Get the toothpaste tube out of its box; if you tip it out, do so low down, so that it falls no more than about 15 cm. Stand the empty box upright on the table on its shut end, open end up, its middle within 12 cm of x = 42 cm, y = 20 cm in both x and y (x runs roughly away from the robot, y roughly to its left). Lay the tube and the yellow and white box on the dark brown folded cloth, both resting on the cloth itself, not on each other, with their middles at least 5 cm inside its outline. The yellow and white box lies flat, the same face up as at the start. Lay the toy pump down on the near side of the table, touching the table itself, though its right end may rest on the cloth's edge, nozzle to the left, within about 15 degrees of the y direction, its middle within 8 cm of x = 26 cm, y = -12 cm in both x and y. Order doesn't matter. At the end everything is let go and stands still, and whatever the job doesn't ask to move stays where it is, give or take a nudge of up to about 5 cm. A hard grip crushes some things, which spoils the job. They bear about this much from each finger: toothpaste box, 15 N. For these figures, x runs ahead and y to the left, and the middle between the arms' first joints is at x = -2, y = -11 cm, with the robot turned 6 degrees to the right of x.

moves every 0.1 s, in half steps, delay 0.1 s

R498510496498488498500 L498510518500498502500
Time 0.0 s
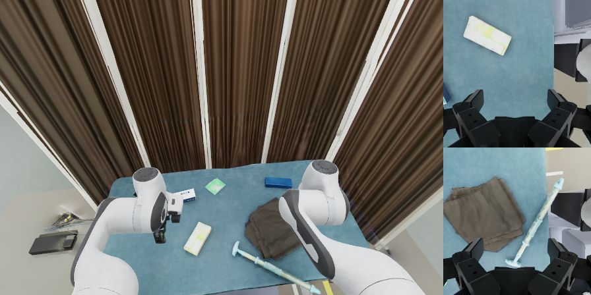C545 R568708356499600499498499400085e566624238 L439711353498600496500496400085e442623238

R495520491498476498500 L494520536502498504500
R491534485496460496470 L492536559501494506500
R492546481495450493470 L488550577499492510500
R494552479495444491472 L485560589497490512500
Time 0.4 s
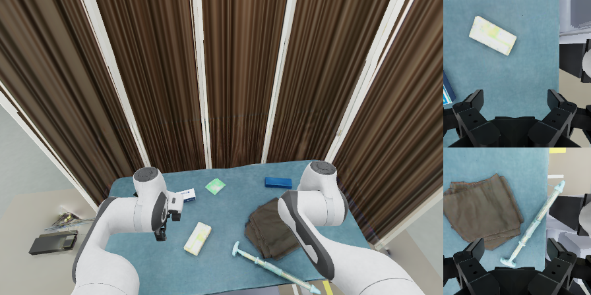C545 R567709355500600498509498400076e567624238 L439712357498600499501499400085e442622241

R494554481495442491486 L480564597494490516500
R496552483495440491500 L478564600494488516500
R496550483495440493500 L478564600496488516500
R497548486495440493500 L478562600496488516500
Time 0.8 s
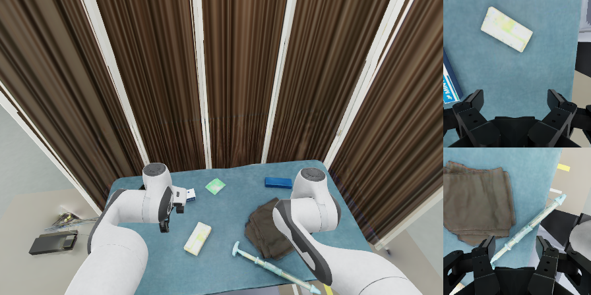C545 R565716352505600495536494407055e569624238 L438719368494600499505499400085e442617255

R497548486492440495500 L478560598498488516500
R497548488492440495500 L480558598498488516500
R497548488490440495500 L480558598498486516500
R497546488490440495500 L482560599500486516500
